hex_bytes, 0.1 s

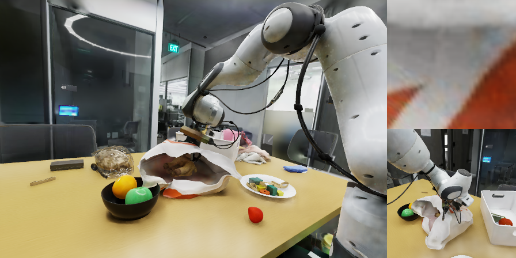R -25 282 818, -32 95 -2, -92 -30 25, 52. Camera 339, 1 13 99, 100 -8 0

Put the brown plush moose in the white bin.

7DE81E6EB8077C188FDAE
